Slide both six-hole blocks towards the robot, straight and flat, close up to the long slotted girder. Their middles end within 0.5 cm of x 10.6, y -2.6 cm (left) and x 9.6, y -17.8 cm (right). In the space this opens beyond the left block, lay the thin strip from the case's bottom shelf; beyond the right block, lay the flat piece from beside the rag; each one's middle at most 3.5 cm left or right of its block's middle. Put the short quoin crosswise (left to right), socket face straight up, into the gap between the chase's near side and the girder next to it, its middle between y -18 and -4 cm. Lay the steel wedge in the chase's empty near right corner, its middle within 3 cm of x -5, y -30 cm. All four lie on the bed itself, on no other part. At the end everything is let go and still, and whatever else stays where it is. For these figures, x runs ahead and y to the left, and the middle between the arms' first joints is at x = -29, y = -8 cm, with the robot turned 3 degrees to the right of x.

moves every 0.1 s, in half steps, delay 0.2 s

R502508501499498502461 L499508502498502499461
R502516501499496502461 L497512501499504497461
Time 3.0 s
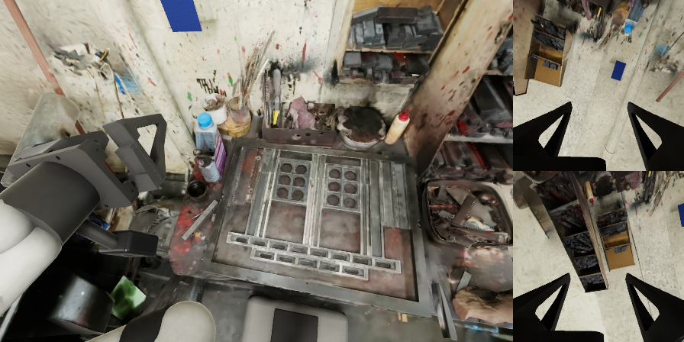C560 R583559277519537591408473530089e607606189 L460555301518533593405530507089e404605229

R503536505496492505474 L497534503496508494475
R506554506495490509494 L496550507494512494500
R508568507494488511500 L490566509490516492500e513552485
R511572506494486513500e477556488 L490570509488516492500e518556485
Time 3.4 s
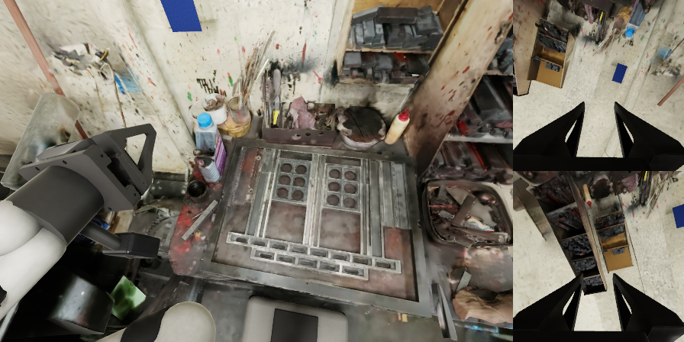C560 R583564278513539591408470525048e605609188 L460561301523536591406533511049e405609227

R509564505494488511500e479546493 L492552504494512492500
R507556504497488509500 L492550504494514492500
R505562504496486511500 L493566508490516492500
R508576507493484515500 L490574509488516492500
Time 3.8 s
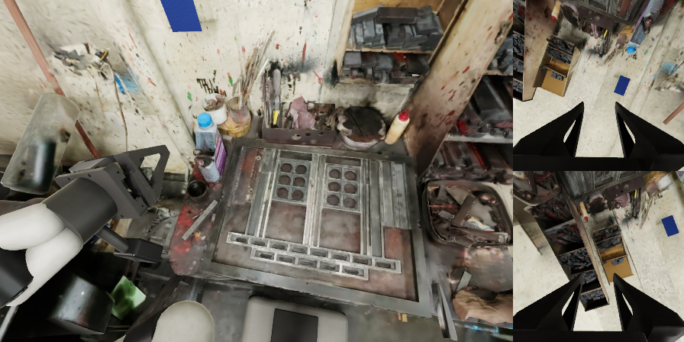C560 R585577280501543590408464518049e601618185 L459574303534540585410538518050e408618223

R506550502497490509500 L494546504494510494500
R505548504497490508500 L494546504494510494500
R503560505497486509500e481522487 L496558505492516493500e511520480
R506574506494484513500e480526489 L491572508489518490500e511522480
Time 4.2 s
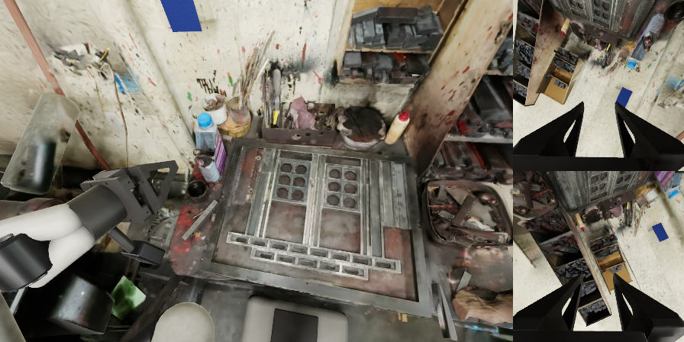C560 R587587281491546589410458512049e598624183 L458585305542544579413544522050e410624220

R504550501495490509500 L492546504492512493500
R505548504495490509500 L491544508494508494500
R504558508496486511500 L494556511494512494500
R507572511496486513500 L494570513490516492500
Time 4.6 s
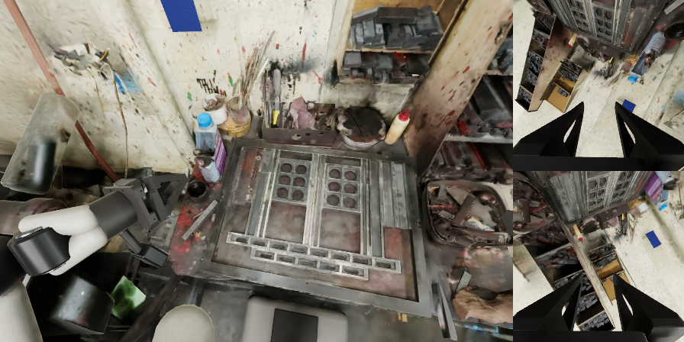C560 R587600282479548585412452505049e594629183 L458598306553547571418549529050e412628218

R503536505499492508500 L496536507496510494500
R498532512499494504500e499506502 L502532513495506496500e499502502
R493548521495490503500e504504508 L510546520494508500500e497502508
R492562525491488503500 L514560522491510501500
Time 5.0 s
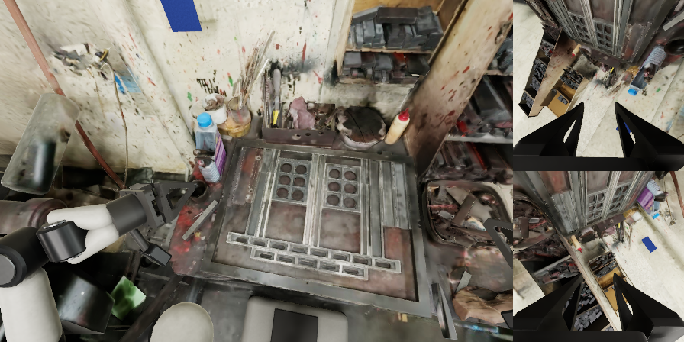C560 R589611284470548582415447501049e592633185 L457609309559549564422553532050e414632219

R483554530491490501500 L521552526492508504500
R482544540492494497500 L530546531494506506500
R480542542493496496500 L533544532495504509500
R478536547492498491500e526478511 L536536537496502511500e477474524
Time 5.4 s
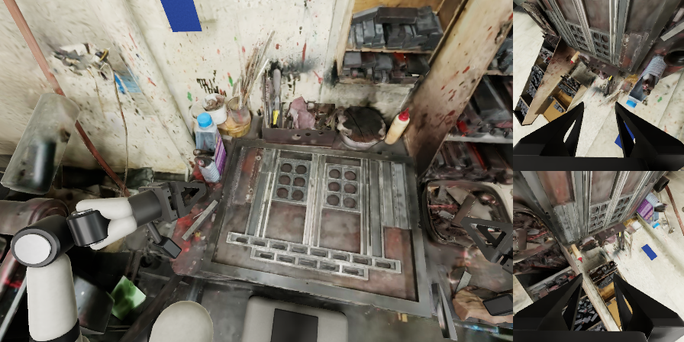C560 R588623289465554577416446500049e594634187 L460621313561554558422554532050e414632222

R472532552491500489500e536466512 L544534540496500513500e469460530
R468536552489498488500 L546538539494502517500
R481526532492500491500 L530526523496502511500
R486520535493502489500 L524520529498498512500
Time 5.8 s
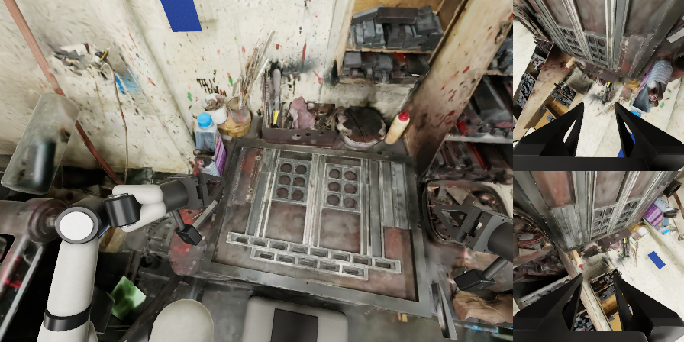C560 R583632299467560573414450503049e598631191 L469629321558561555419550530050e411629227

R478526547492502487500 L533530539497498514500
R469534555490500486500 L543540542496500520500
R481516538495500490500 L525518532499500515500
R483516537494500487500 L523516531499500515500
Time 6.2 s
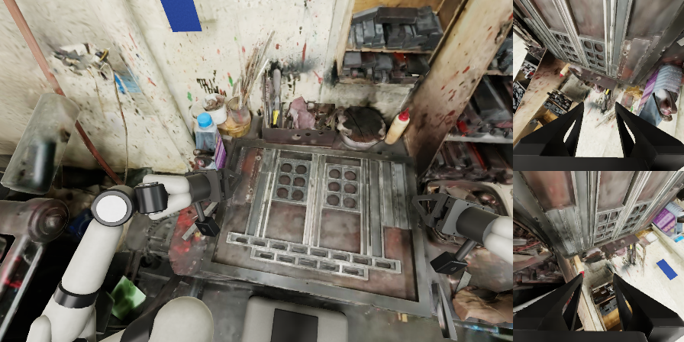C560 R578640308473568568410456508049e604624197 L478637328552568552415544528050e407621236

R480526548492502487500 L533528541497498514500
R475532555489500484500 L538536544496498520500
R492508542496502488500 L519510536502498513500
R494502544498502487500 L515502543504498514500
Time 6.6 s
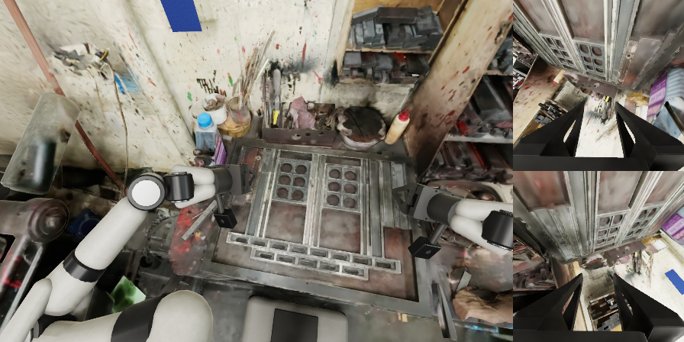C560 R573646315476574563408462510049e609617204 L485644332547574549412539527050e405612245

R484520554494504487500 L527522551499496515500
R472524558492502487500 L543526553497498516500
R483494551499500491500 L533498547504498508500
R479498550499500491500 L535504539502500507500
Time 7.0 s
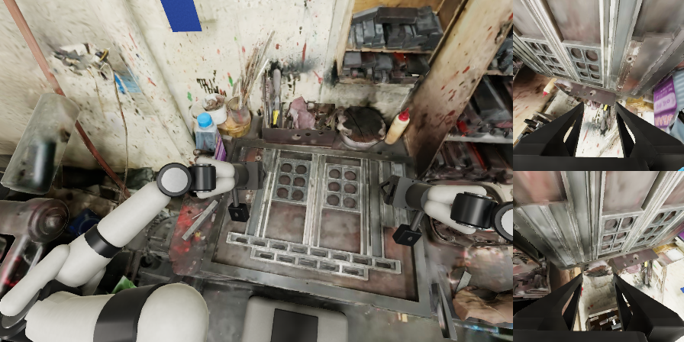C560 R571654323484580558405471515049e611612215 L490651338538580547408529525050e409607256

R476522551494500487500 L533528541497498514500
R464530557491500489500 L546538545495498515500
R471510541496500494500 L533514534499500508500
R474504546496500492500 L533514534497500508500
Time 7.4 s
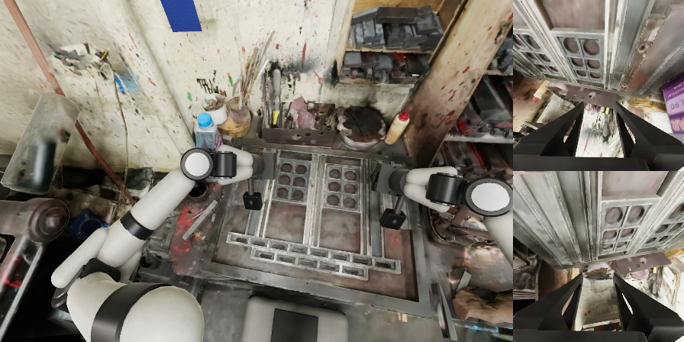C560 R567660333492585553403480517049e605617229 L498657347530584546405521523050e420614266

R475520551493500489500 L533532539495498515500
R463530559491500489500 L549540544494498517500
R468512540496500494500 L539518528497502509500
R473506542496500492500 L534514530497500508500
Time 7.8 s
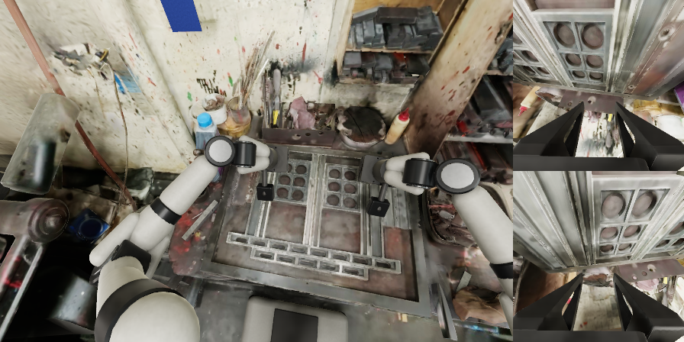C560 R564666342498588548403488520049e598619240 L505663353522587543403513522050e431617274

R477516543492500491500 L526524534496498511500
R471520541492500491500 L532530530496500511500
R468506532497498495500 L530518518497502508500
R478502526497498495500 L521512518498500506500
